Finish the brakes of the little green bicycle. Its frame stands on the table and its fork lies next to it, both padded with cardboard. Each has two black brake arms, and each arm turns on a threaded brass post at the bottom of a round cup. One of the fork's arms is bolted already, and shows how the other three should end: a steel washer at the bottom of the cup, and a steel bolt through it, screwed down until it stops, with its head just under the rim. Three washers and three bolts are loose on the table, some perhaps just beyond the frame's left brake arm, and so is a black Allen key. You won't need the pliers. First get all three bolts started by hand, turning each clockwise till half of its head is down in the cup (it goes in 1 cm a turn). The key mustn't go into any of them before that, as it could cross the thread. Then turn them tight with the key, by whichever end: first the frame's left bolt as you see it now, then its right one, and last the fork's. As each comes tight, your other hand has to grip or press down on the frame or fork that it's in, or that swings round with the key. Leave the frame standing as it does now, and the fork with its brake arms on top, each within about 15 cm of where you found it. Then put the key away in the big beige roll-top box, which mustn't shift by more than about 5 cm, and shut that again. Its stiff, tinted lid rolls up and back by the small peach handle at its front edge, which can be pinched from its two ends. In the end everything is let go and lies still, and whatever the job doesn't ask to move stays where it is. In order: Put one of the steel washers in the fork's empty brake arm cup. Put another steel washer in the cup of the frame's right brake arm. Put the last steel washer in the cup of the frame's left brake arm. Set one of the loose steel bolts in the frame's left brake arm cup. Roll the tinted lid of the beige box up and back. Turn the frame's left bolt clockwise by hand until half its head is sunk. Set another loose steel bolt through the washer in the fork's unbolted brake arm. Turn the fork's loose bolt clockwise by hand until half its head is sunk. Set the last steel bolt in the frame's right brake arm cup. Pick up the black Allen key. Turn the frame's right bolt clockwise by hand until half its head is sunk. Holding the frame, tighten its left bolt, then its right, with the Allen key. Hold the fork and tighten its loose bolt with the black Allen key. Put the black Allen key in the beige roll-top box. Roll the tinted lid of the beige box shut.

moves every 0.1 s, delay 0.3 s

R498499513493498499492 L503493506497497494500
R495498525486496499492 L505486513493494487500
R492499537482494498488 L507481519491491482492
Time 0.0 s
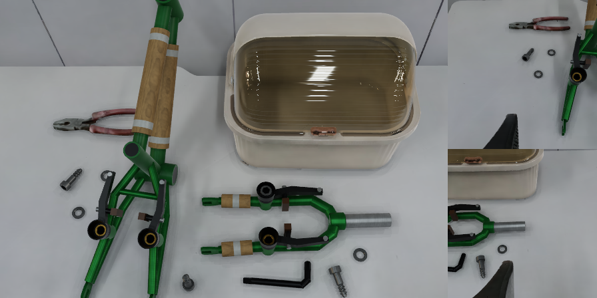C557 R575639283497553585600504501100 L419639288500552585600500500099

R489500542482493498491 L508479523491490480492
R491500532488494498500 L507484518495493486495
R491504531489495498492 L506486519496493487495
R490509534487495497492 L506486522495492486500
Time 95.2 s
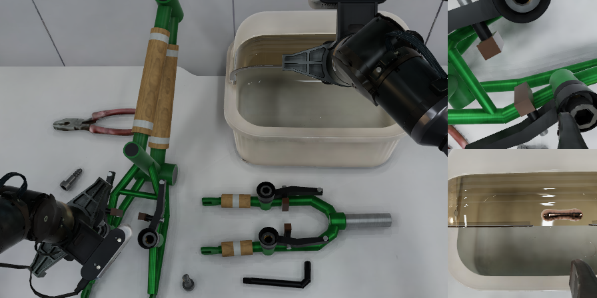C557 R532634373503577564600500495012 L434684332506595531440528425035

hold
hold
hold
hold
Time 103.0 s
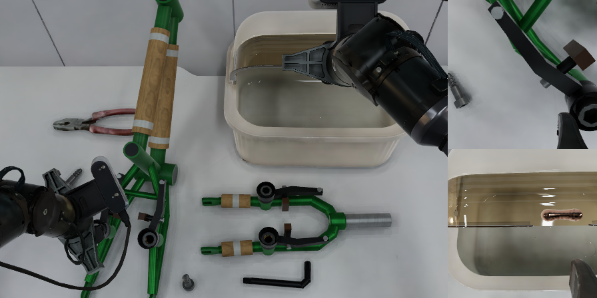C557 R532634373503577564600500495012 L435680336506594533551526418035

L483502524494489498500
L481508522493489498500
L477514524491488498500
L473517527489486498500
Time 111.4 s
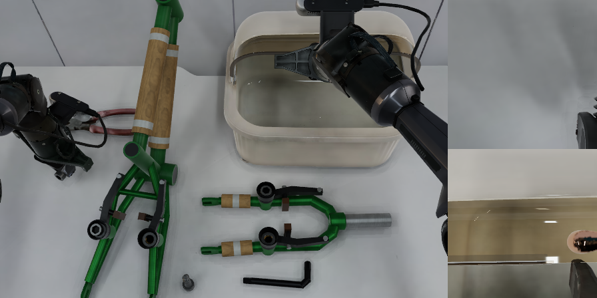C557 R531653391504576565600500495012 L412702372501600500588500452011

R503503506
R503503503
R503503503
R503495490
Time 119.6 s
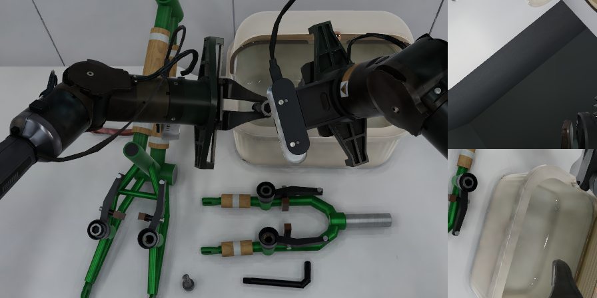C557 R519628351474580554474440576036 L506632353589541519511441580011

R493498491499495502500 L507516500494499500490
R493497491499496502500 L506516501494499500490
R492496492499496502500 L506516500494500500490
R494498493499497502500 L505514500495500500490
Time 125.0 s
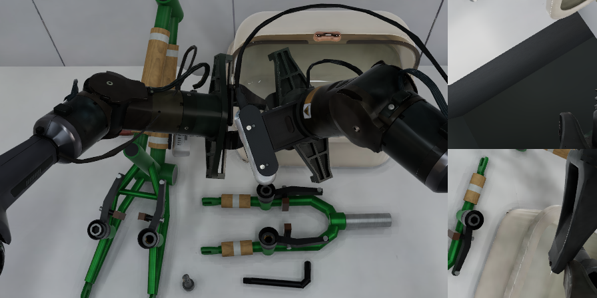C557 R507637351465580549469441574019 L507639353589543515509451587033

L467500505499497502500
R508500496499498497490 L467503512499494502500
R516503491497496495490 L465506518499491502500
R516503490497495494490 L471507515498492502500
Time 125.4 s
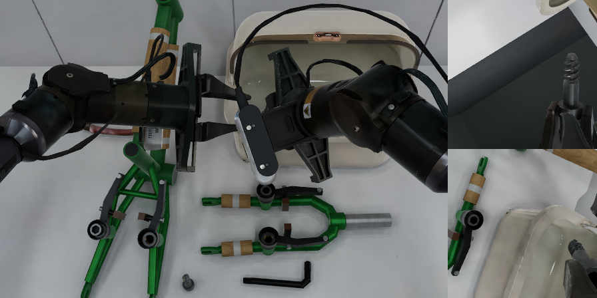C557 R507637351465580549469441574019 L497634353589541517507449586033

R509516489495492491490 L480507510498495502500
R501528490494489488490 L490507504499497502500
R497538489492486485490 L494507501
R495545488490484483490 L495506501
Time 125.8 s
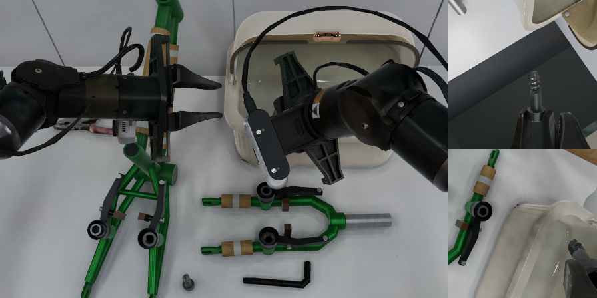C557 R510639350467582546464443574019 L488633358588542523501449586033

R494544486490483484490 L496506502
R494540485490483485490 L496506502
R495539484490483485490 L496506501
R496538483490483485490 L497505501
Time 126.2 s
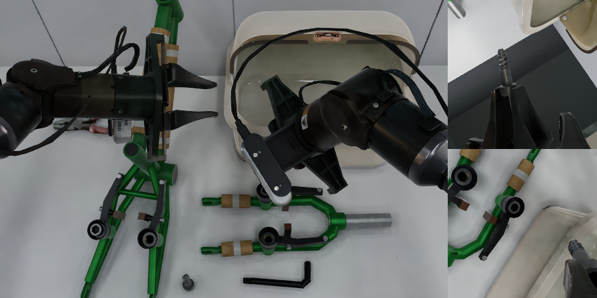C557 R510651347474590535446457572019 L487633358588542524501450586033

R497525487493488490490 L497503502
R499522488494489491490 L498500502
R500520489494489491490 L499500502
R500521488494488491490
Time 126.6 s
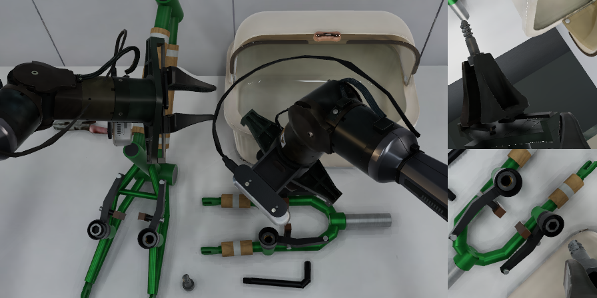C557 R509664343483596521429473565019 L487635358587543524501450587033

R500515490495491493490
R501513490495493494490
R501511491496493494490
R501511491496493494490
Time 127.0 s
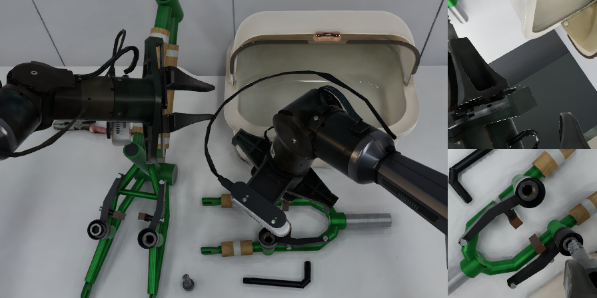C557 R508670341488598514421482558019 L487635358587543524501450587033

R501510491496494495490
R502509492496494495490
R502508493496494495490
R502509492496494495490
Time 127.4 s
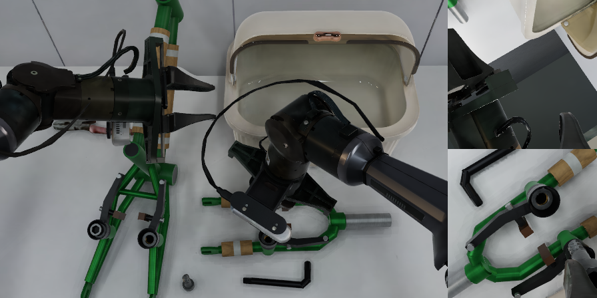C557 R508674339491599510417487554019 L487635358587543524501450587033

R501507493497495495490
R501504494498496496490
R501502495498498497490
R502501496499498497490
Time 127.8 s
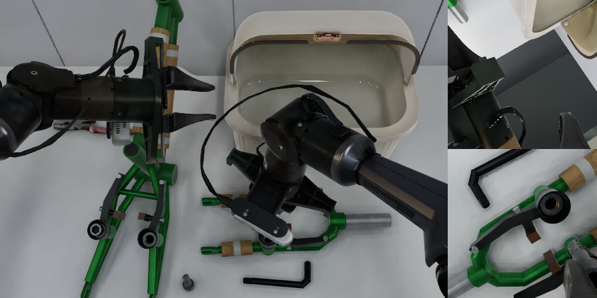C557 R508677338493600507414491550019 L487635358587543524501450587033

R502501496499498497490
R502501496499498498490
R502500497
R501500498
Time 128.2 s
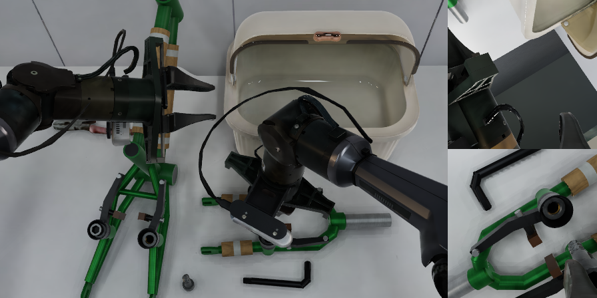C557 R508677337494600506413492549019 L487635358587543524501450587033

hold
hold
hold
hold
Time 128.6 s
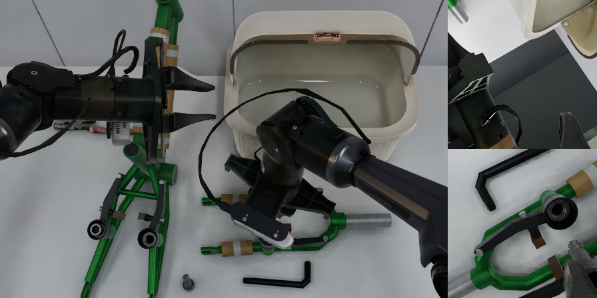C557 R508677336495600505413494548019 L487635358587543524501450587033

R499506497498500499490
R498510495497500499490
R497512494496500499490
R497509495497500500490
R498508496497501500490
R497507495
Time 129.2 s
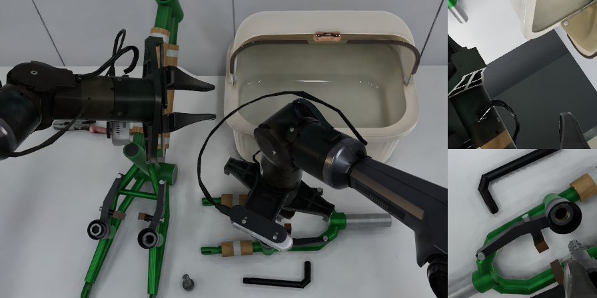C557 R508680335497600503412496548020 L487635359587543524501450587033

R497508494497501500490
R496509494497501500490
R496510493496501500490
R497508494497501500490
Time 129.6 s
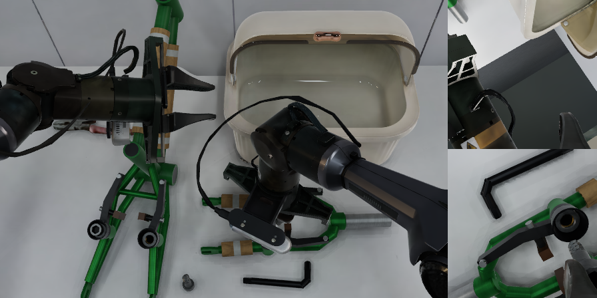C557 R508682335498600501412498547020 L487635359587543524501450587033

R497505496
R498502497
R498501497
R498501497
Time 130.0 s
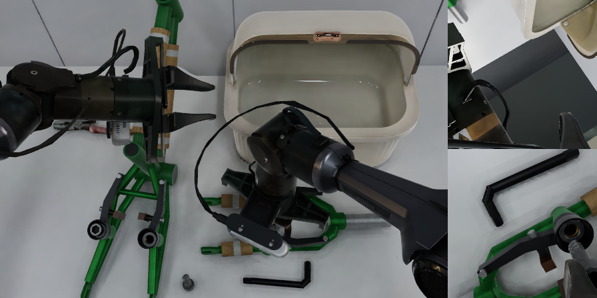C557 R507684334499600499412500547020 L487635359587543524501450587033

R498501497
R498501498
hold
hold
hold
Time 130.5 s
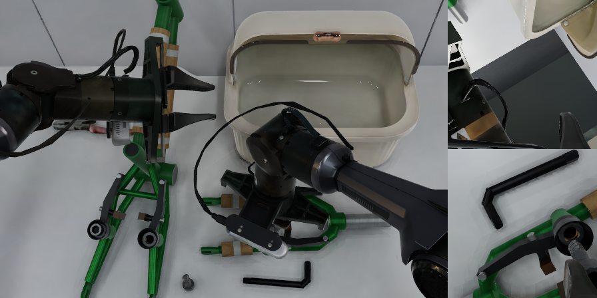C557 R507684333499600498412500547020 L487635359587543524501450587033

hold
R500503499
R500506499
R499507499
R499508500
R499509501
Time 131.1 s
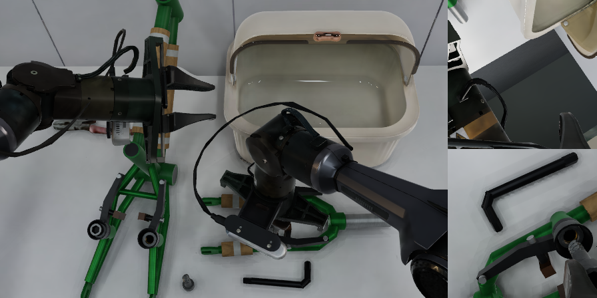C557 R507685333499600498412500548020 L487635359587543524501450587033

R499508502
R499509502
R499509501
R500508501
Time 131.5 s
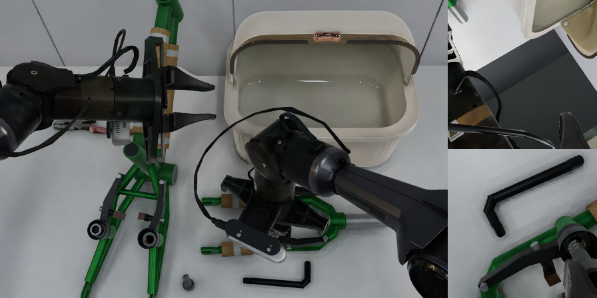C557 R507687332499600497412501548020 L487635359587543524501450587033

R500509502
R500510501
R500509501
R501512500
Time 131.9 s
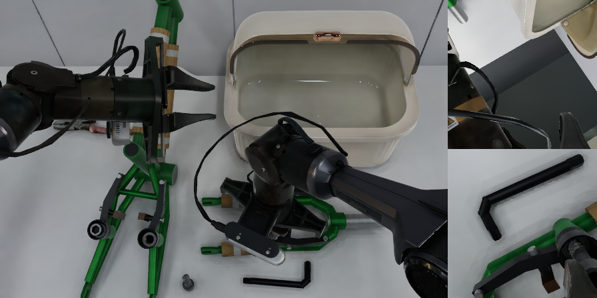C557 R507690333499600498412500548020 L487635359587543524501450587033

R501514499
R501512500
R501507501
R501504501
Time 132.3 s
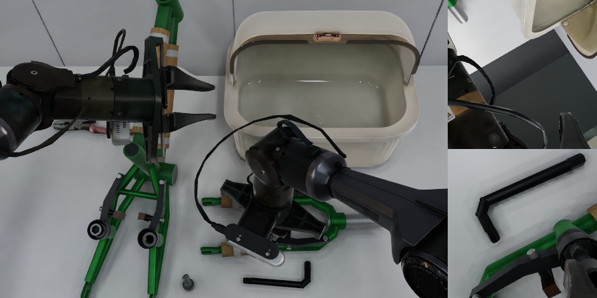C557 R506692333498600498412500548020 L487635359587543524501450587033

R501502501500500501515
R501502501500500501515
R501502501500500500512
R501501502
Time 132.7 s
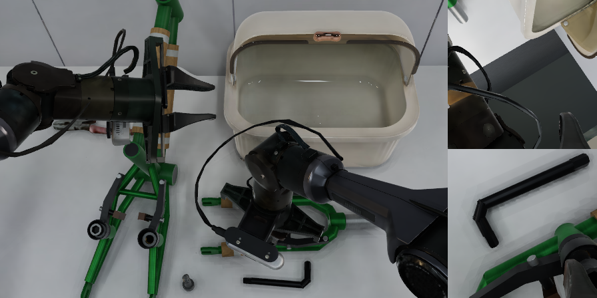C557 R506694333499600498412500548021 L487635359587543524501450587033

R501501501
R501501502
R501500502
hold
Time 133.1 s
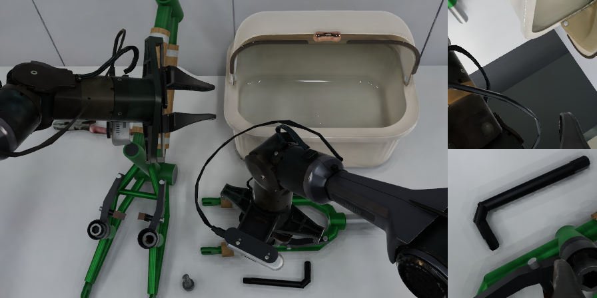C557 R506694332498600497412500548033 L487635359587543524501450587033

hold
R501497501
R501494500501500500500
R501491500502500500500
R500489500
R501487500503500499500
R501485500503500499500
R500487499
R500490497
R500493497
R499493498
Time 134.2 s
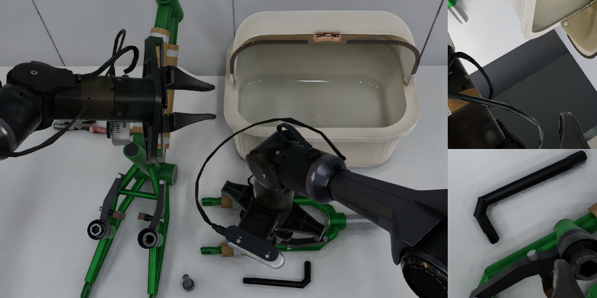C557 R507692333499600499412499548034 L487635359587543524501450587033

R500493498
R500494498
R499494498
R499497499
hold
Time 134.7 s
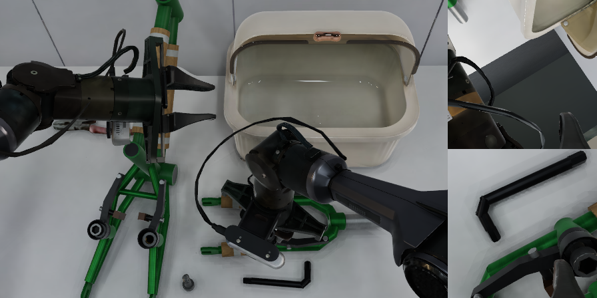C557 R507691333499600500412499548034 L487635359587543524501450587033

hold
hold
R500508501
R500515502
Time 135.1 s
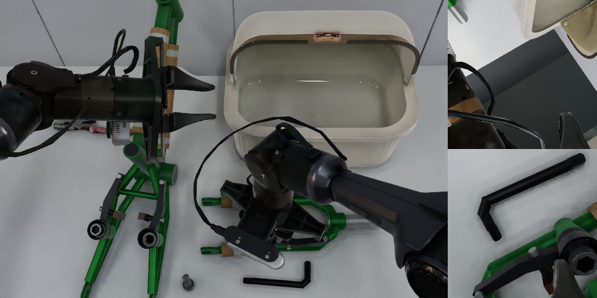C557 R507690332499600500412499548034 L487635359587543524501450587033

R500516503
R501515502
R502511501
R502508501
R502508501
R502508501500500500495
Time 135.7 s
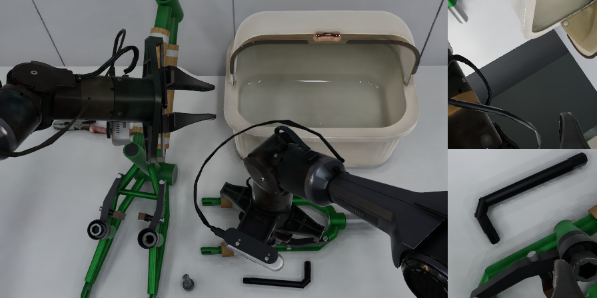C557 R506692332499600500412499548034 L487635359587543524501450587033

R502507501500500500495
R502506501500501499495
R501504501500501499495
R501502501500500500495
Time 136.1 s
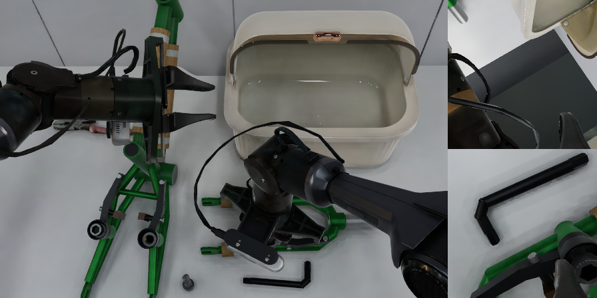C557 R506693332499600500412499548031 L487635359587543524501450587033

R500500501500500500495
R500499501500500500495
R500500500500500500495
R500499500500500500495
